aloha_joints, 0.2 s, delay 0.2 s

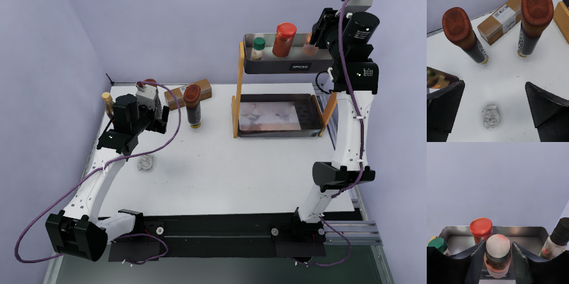R joints 0 104 143 -40 -1 1, 484 -300 532, 100 1 0, 1 -100 0, 38. L joints -12 66 62 -21 3 10, 363 234 264, 89 -21 -40, -29 -95 -13, 95. Camera -161 19 949, 51 0 -86, 0 -100 0
[-0.213, 1.157, 1.076, -0.359, 0.054, 0.170, 1.00, -0.003, 1.822, 2.500, -0.705, -0.009, 0.011, 0.40]

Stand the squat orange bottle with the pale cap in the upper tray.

[-0.213, 1.157, 1.076, -0.359, 0.054, 0.170, 0.99, -0.005, 1.967, 2.549, -0.628, -0.009, 0.014, 0.00]
